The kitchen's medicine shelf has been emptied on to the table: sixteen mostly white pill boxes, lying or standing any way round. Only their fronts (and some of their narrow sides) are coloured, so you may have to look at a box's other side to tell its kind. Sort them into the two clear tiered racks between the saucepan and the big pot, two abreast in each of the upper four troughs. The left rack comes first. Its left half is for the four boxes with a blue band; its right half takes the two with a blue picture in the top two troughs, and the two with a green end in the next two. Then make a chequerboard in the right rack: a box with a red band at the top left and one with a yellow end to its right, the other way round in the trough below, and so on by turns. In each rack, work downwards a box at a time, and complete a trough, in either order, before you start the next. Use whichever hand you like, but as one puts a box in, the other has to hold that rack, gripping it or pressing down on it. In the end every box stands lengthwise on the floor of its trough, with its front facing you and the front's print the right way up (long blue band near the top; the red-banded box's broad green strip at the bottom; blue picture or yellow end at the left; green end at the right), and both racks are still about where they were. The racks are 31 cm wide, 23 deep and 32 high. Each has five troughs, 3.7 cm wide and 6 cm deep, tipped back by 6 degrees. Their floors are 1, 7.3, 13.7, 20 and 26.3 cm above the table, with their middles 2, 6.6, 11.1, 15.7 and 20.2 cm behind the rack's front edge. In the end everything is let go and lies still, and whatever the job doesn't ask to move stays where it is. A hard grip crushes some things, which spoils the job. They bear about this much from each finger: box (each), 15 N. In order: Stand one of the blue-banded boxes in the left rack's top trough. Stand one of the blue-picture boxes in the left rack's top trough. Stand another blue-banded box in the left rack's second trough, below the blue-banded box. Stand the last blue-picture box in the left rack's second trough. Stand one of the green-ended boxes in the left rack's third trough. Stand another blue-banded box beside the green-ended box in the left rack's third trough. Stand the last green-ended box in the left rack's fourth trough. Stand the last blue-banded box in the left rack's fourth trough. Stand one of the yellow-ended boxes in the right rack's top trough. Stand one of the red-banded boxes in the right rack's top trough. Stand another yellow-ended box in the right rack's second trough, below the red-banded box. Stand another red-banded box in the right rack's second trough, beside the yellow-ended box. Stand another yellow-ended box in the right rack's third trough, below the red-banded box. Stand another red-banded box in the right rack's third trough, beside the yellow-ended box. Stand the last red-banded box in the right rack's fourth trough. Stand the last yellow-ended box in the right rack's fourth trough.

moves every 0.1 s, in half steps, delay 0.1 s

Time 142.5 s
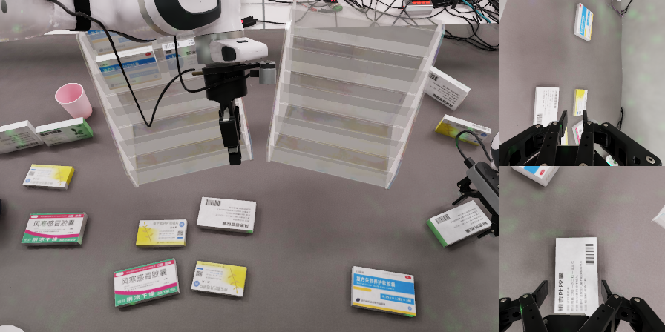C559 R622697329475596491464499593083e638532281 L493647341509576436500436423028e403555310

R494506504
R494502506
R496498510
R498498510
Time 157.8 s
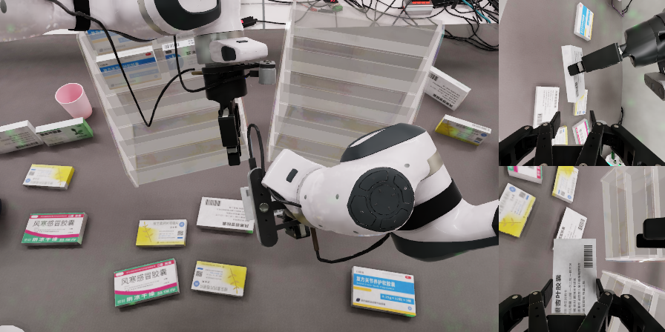C559 R511662331474583549486446583067e613535277 L493647341508576436500436423050e403555310

R412472518546518514500
R420470522546518514500
R440478518532512512500
R456480520520506510500
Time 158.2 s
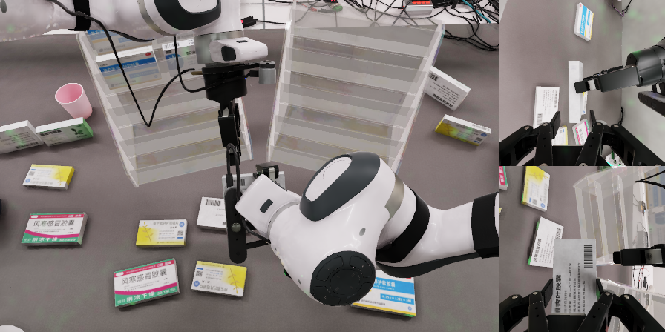C559 R502658333476567570497427568067e608537277 L493647341508576436500436423050e403555310

R470478524512502508500
R480474530510502506500
R482480522508500506500
R484482516504500504500
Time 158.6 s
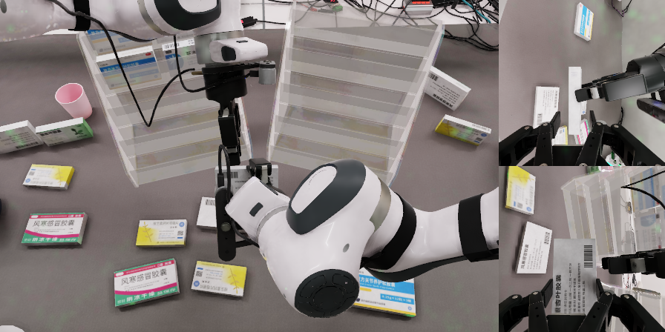C559 R500655336476563574499424565067e606538277 L493647341508576436500436423050e403555310

R486482514
R486480514
R488478514
R490478514
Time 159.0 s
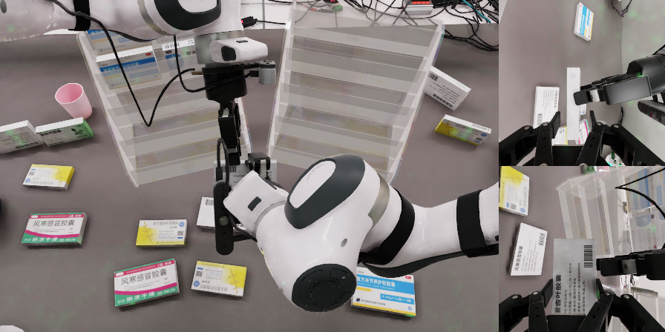C559 R500653338476563574500424565067e606538277 L493647341508576436500436423050e403555310

R490478514
R492480508
R492484504
R492488500
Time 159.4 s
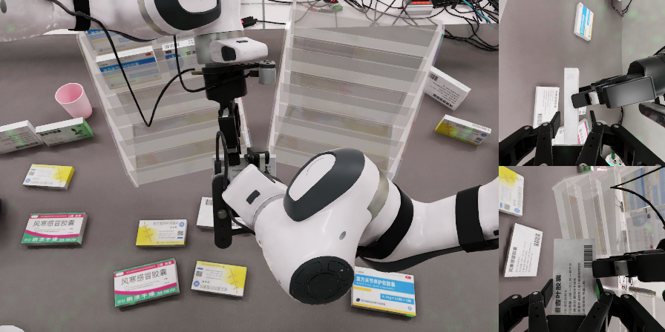C559 R499652340476562575501423564067e606538277 L493647341508576436500436423050e403555310

R494488498
R494490498
R494490498
R494490498
R496494498
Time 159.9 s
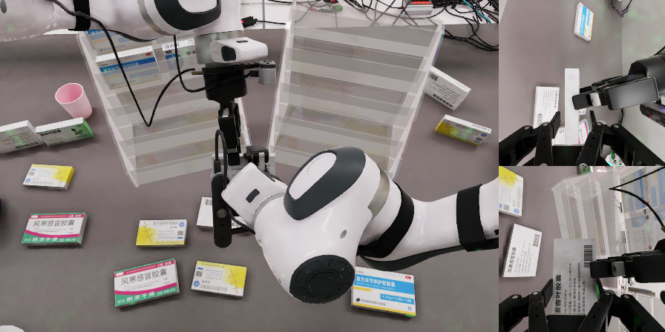C559 R499651340475562575500423564067e607537277 L493647341508576436500436423050e403555310

R498498498
hold
hold
hold
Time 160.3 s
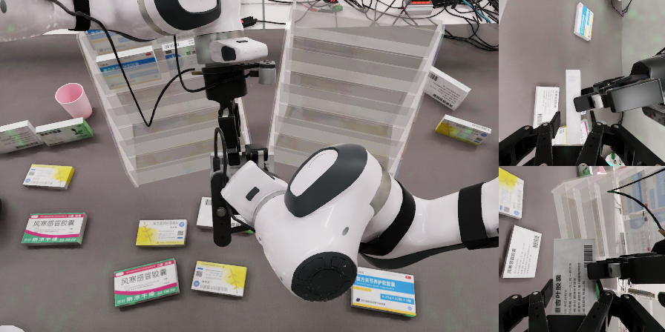C559 R498650340475562574500423564067e607537277 L493647341508576436500436423050e403555310

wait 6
L500500502500500500469
L500500502500500500469
L500500502500500500471
L500500500500500500489
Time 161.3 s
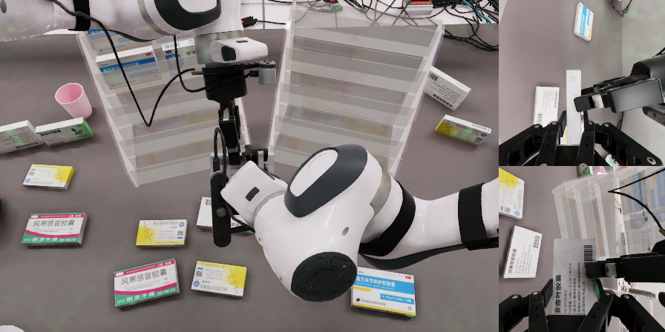C559 R498650340475562574500423564067e607537277 L493647341508576436500436423019e403555310

hold
hold
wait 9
R500500500502500500521
R500500500502500500521
